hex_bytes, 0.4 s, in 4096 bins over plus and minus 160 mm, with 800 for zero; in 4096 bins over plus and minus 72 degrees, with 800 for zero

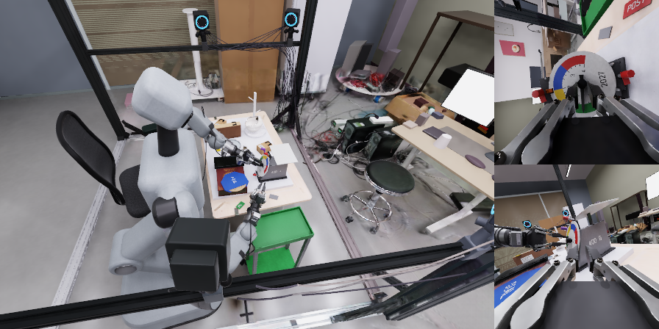R 98 975 819, 32 -13 94, 90 35 -26, 17. L 88 961 960, 89 40 -22, -42 90 -6, 17. Camera 1070, 1 71 71, 100 -1 0

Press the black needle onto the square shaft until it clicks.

800800800800800800D338067FF8028067F87F8AC2
